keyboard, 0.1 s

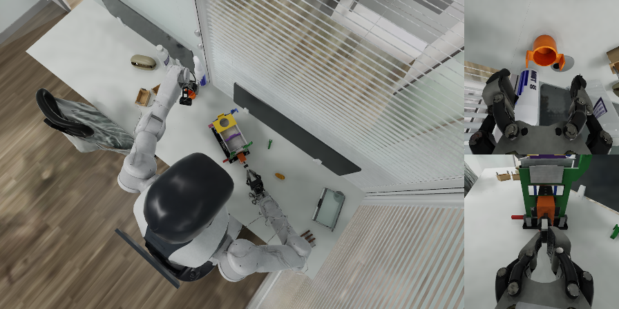R 103 1233 177, -47 3 88, 88 -1 47, 8. L -256 1210 686, 4 98 20, -99 1 15, 91. Camera 1312, 1 98 22, 100 -1 0

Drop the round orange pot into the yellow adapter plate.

R> a1 x8
